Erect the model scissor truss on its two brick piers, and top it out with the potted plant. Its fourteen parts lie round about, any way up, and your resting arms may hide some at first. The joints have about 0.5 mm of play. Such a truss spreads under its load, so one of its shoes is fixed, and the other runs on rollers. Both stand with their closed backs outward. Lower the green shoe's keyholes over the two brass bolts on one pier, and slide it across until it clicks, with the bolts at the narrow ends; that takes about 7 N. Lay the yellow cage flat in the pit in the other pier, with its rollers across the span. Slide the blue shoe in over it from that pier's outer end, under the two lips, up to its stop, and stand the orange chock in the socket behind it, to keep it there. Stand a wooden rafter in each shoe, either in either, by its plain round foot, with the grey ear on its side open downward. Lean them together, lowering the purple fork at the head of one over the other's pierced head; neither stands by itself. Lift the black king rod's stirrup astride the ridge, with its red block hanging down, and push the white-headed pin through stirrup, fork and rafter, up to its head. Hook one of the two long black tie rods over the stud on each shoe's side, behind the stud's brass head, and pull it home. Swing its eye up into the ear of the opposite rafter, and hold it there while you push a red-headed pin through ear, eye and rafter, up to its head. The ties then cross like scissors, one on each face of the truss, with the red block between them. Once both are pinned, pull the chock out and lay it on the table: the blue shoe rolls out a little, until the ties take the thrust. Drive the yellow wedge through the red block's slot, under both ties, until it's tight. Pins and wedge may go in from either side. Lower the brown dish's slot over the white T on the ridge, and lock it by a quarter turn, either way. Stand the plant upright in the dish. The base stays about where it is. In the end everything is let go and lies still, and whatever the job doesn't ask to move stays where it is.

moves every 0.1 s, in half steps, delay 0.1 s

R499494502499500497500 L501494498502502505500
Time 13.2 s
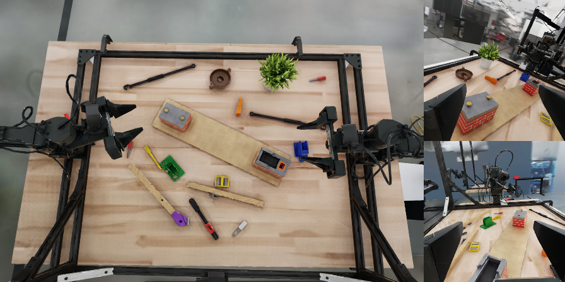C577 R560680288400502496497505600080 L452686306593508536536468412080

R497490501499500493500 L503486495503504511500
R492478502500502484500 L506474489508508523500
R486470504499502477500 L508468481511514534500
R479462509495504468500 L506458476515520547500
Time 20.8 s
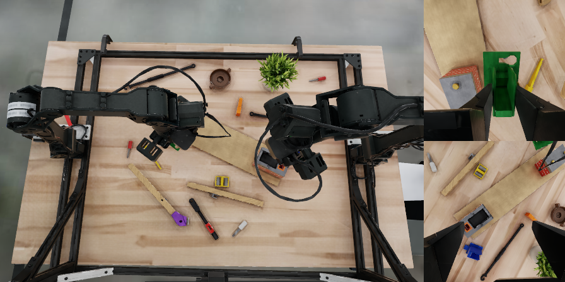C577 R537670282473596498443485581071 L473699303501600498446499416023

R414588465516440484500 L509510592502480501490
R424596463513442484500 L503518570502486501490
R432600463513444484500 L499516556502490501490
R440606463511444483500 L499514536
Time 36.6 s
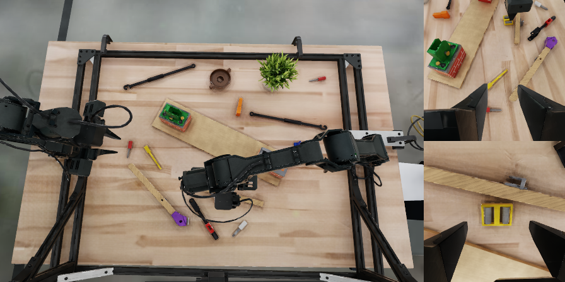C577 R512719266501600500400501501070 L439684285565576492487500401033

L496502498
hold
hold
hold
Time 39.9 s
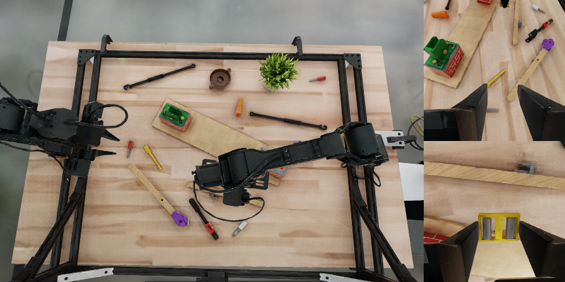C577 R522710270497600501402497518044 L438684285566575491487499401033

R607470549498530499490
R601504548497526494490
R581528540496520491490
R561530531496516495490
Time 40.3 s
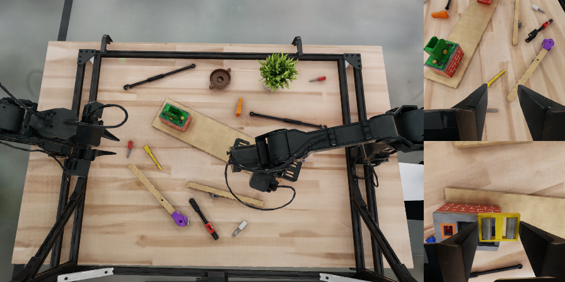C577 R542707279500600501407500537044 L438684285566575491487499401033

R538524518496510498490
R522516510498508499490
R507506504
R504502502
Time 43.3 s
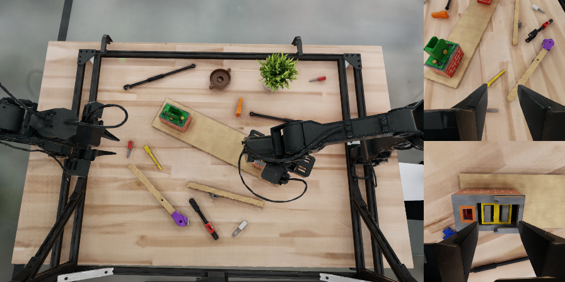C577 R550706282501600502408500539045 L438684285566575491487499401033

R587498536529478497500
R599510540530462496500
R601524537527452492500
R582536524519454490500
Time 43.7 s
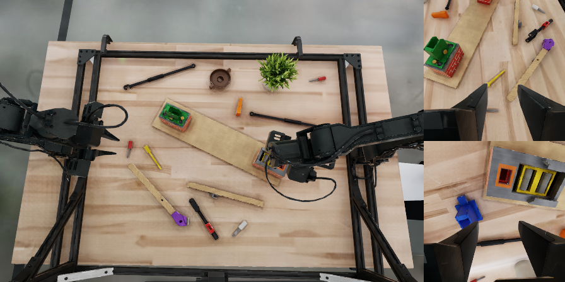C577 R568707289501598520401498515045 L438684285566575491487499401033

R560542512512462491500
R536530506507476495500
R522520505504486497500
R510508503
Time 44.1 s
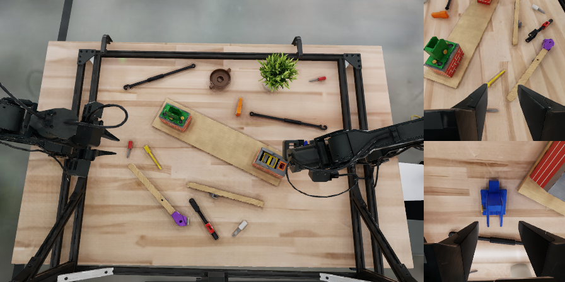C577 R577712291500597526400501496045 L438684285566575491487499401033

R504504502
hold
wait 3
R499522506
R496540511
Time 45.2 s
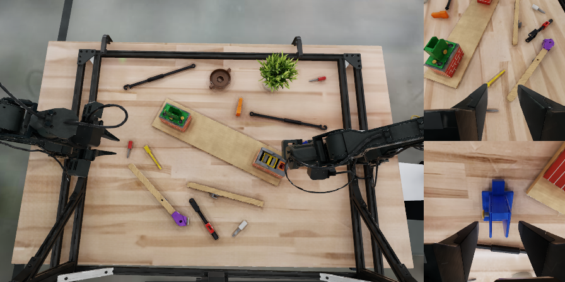C577 R577720294500597526400501496045 L438684285566575491487499401033

R498512504502500501489
R499506502501500498460
R500504500500500500465
R500500500500500500478
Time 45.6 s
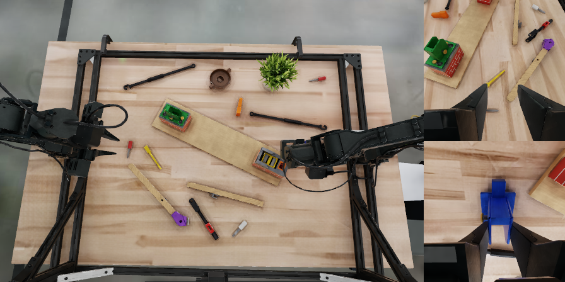C577 R577722294500596527400501495023 L438684285566575491487499401033

R502500501500500500478
R500496500500500500478
R500492500
R500472500
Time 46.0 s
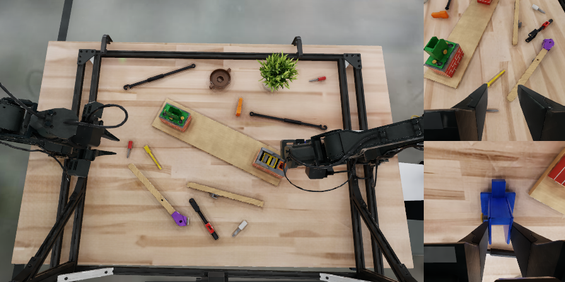C577 R577721294499596527400501495023 L438684285566575491487499401033

R502456501
R500468500
R500488500
hold
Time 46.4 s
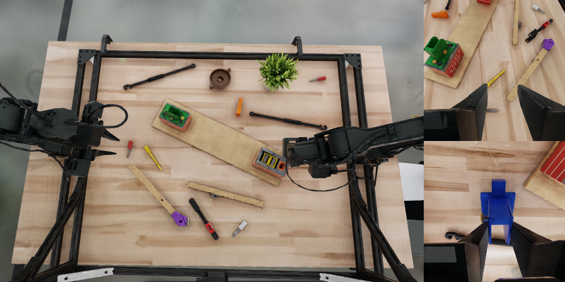C577 R577716294500596527400501495023 L438684285566575491487499401033

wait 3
R498486499500494500490
R496472498498488499490
R489438492499464502490
R485412485498446504490
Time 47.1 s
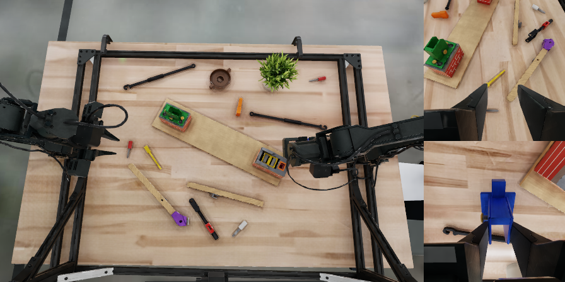C577 R576710294496597526401500486023 L438684285566575491487499401033

R462424470500424504490
R442450457502410505490
R424486452504412502490
R417508452507420499490
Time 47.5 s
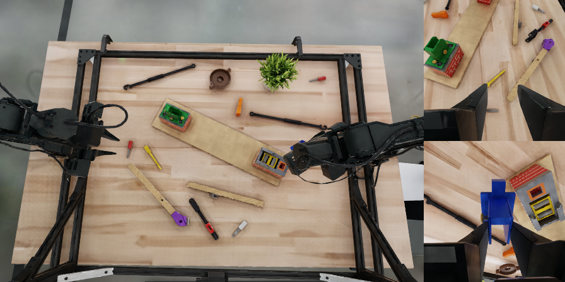C577 R565699286482596519425499433023 L438684285566575491487499401033

R433520459508438498490
R451518464507448499490
R475512475503466499490
R488506484503478499490
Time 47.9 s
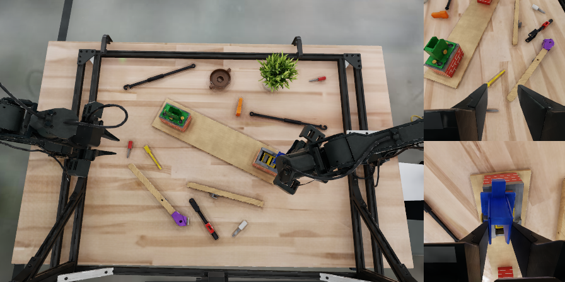C577 R555703279477596515454503411023 L438684285566575491487499401033

R498502492500492500490
hold
hold
hold
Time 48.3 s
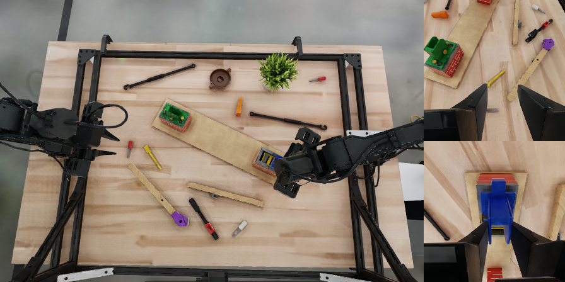C577 R554703278476596514457503410023 L438684285566575491487499401033

R499512502
R497520501
R497516501
R494506503502500501490
R491502504
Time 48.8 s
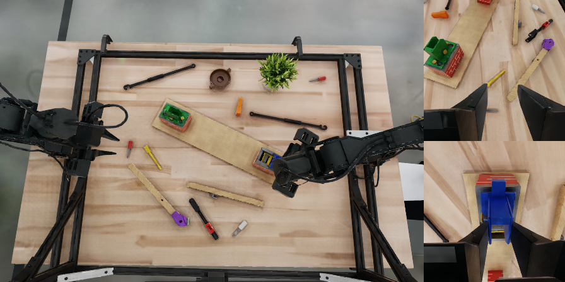C577 R554706279476596514456502410023 L438684285566575491487499401033

R488502505
R487502507
R488500505
R492500502
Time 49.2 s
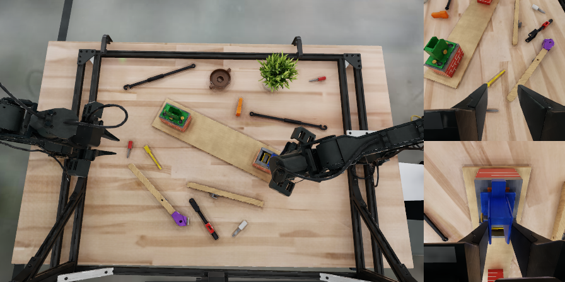C577 R552706280476596514457503410023 L438684285566575491487499401033

R492498502
R491498504
R491498504
R495498502
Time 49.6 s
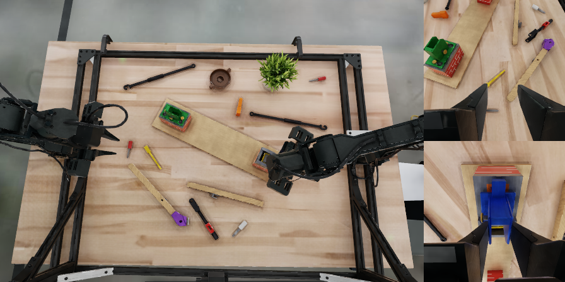C577 R551706280477596514457503410023 L438684285566575491487499401033

R497498501
R496498503
R496498503
R497498501
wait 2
R491498504
R482498508
R487498507
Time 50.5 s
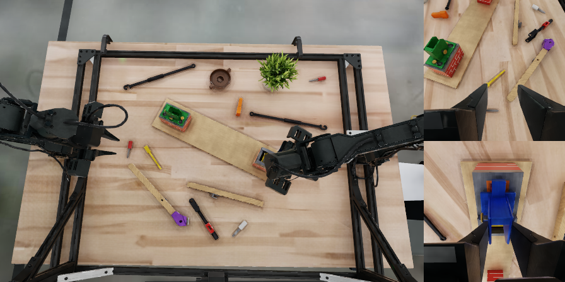C577 R549706281477596514457503410023 L438684285566575491487499401033

R489498503
R488498505
R491498504
R494498503
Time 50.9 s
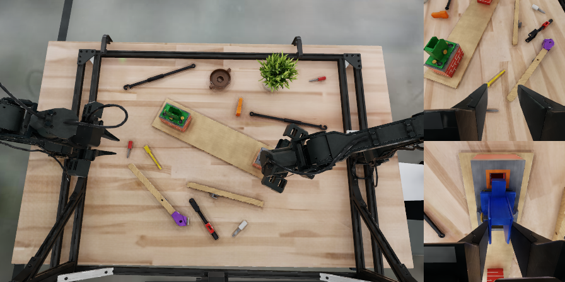C577 R547706282477596514457503410023 L438684285566575491487499401033

R491496504501500503490
R492496502
R495496502
R494496503501502503490
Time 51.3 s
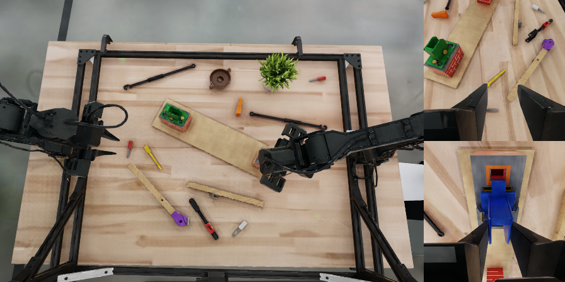C577 R546707282477596514457503410023 L438684285566575491487499401033

R497498501499500502490
R501500498
R503502499
hold
hold
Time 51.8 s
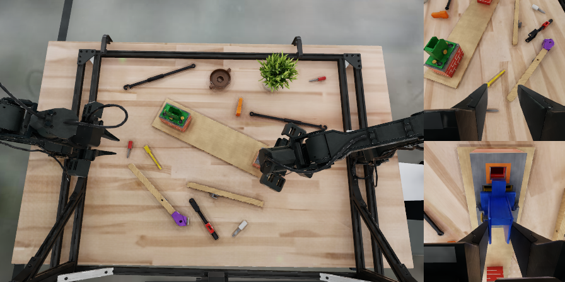C577 R546706282476596514457502410023 L438684285566575491487499401033

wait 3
R500500500499500497514 L502502496503502504500
R500498500499500497511 L506502494504504509500
R498494499500500500509 L512506486509510521500
R504496497 L519510483513516530500
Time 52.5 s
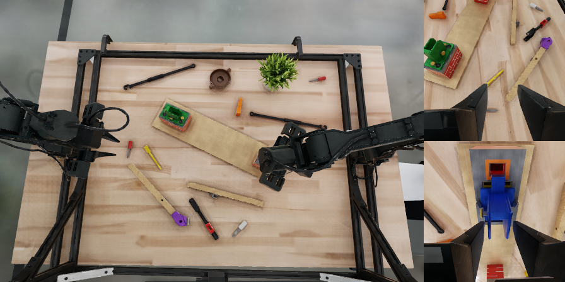C577 R545705283475596514457502410033 L439684283561579491484501401033

R509484496 L525518475517524536509
R512470495 L529524472518526542509
R512464495 L530534466519526545506
R512466495 L530538466522526544500
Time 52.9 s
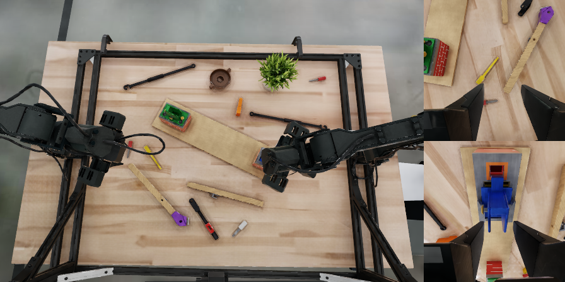C577 R547700282475596514457502410033 L444689278534594493466505406041

R502478505499510497500 L529544463522528544500
R492488514499520497500 L528548461520530543500
R474494536498542499500 L524558461519530545500
R461494551500560500500 L521564461522530544500
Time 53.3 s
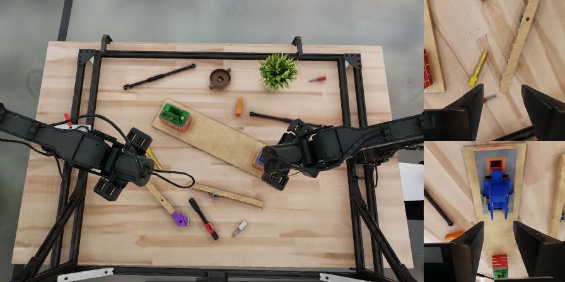C577 R545696284477596517446502416033 L449699271503600503446504416041

R447506576502580501507 L515562465519528540500
R440522588503590504507 L508560468518524537500
R438550596504590502505 L504550477515520531500
R439570594504586500500 L502542480512516525500
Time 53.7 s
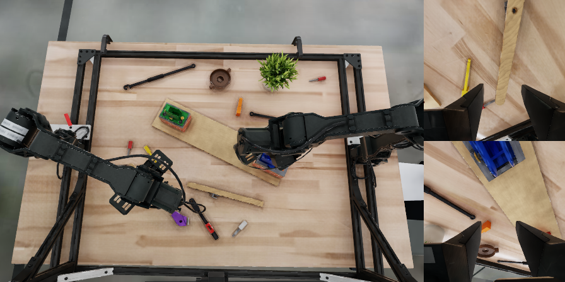C577 R533700301488594531408501461039 L451710264479596517432498427041

R453576586504574500500 L502528488506510515500
R462572577506564501500 L500518491504506509500
R477558563506548501500 L502508496
R486546551504540500500 L500502500
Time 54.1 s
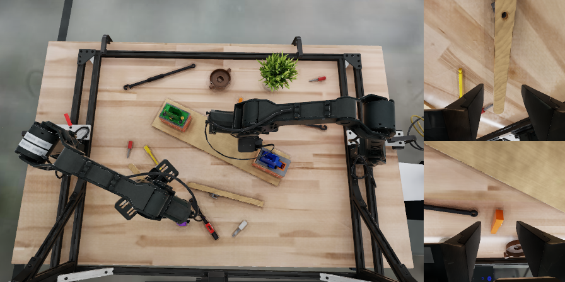C577 R526714317504592538400502506040 L451714263473594522429495430041

R492530535503526499500
R495520522503516499500
R500510509500508500500
R501506503
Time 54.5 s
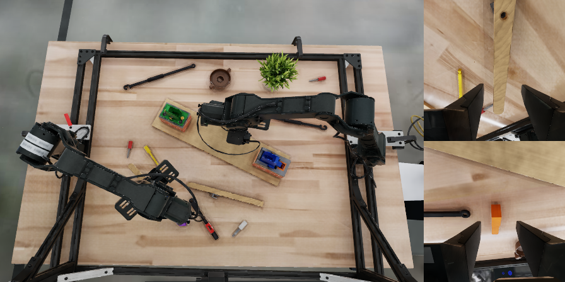C577 R524718322508591540402501517040 L451714263473594522428495430041

R502504501
R503504499
R504504497
R501504498
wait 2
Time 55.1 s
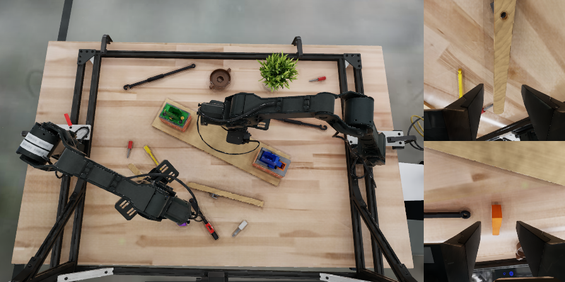C577 R525719322508592539402501518040 L451714263473594522428495430041

hold
hold
R501522510
R502540517
R504532514
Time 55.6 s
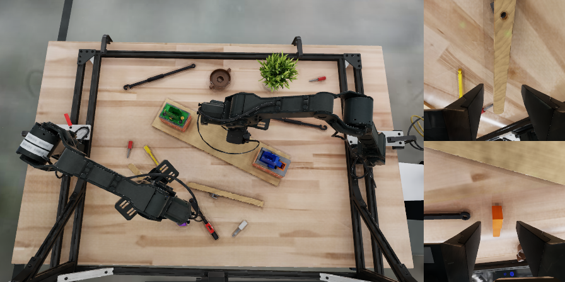C577 R525723324509592539402501519040 L451714263473594522428495430041

R501522510
R499522511
R500520509502500501486
R500512504502500501486
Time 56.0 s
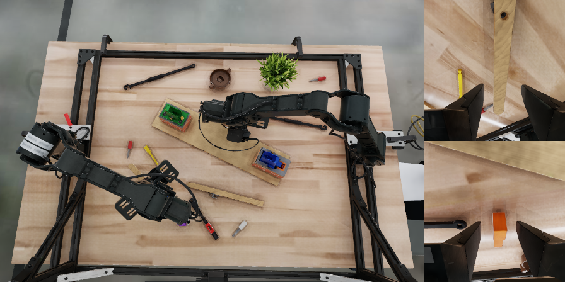C577 R526727326508592539402501519035 L451714263473594522428495430041

R499504502500500500466
R499502502500500500473
R499500502500500500486
R500498500500500500487
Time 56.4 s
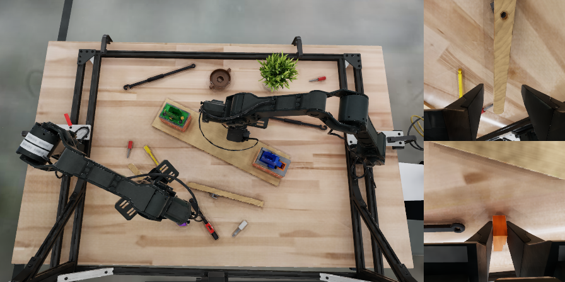C577 R526728326508592539402501519014 L451714263473594522428495430041

R500496500500500500487
R498494499500500500487
R500472500
R500454500
R500464500
R500486500
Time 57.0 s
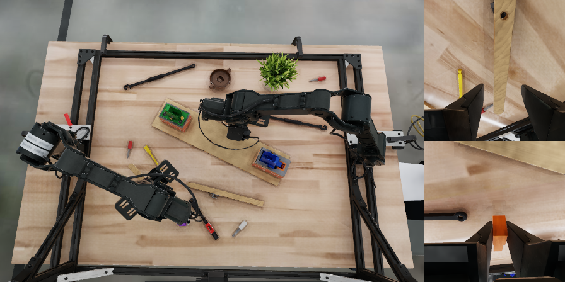C577 R526721326509592539402501519014 L451714263473594522428495430041

hold
hold
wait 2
R506492494492502502490
R513486489485502503490
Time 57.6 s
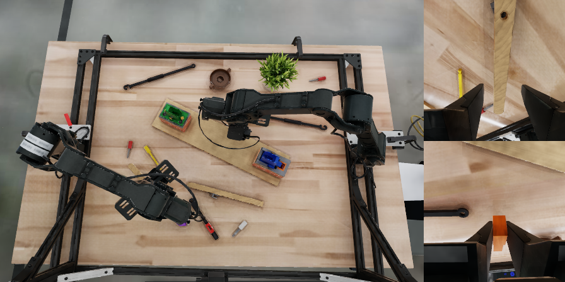C577 R526721326508592538402501519014 L451714263473594522428495430041

R533470473468504505490
R549460456454506509490
R566448438442510510490
R576444423437510511490
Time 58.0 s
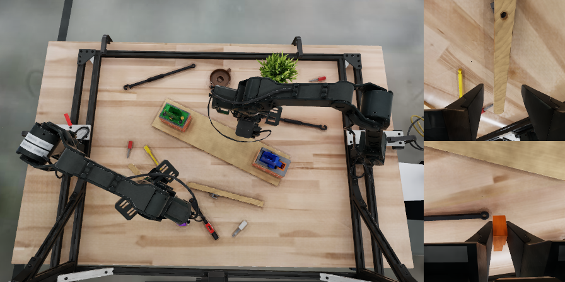C577 R534713318504599510403501524014 L451714263473594522428495430041

R581442419439510512490
R581442414440510513490
R579444413442510514490
R577444412441508516490
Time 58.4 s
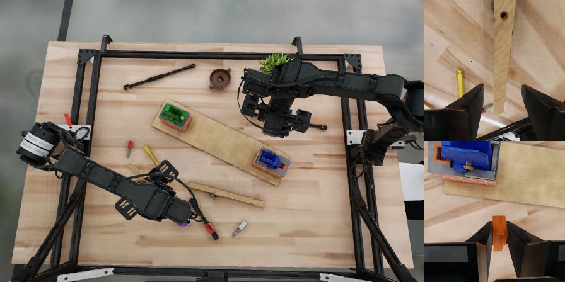C577 R550701301494595469405504531014 L451714263473594522428495430041

R570452409438508521490
R561460406436510526490
R526488419441510529490
R493508434447510530490
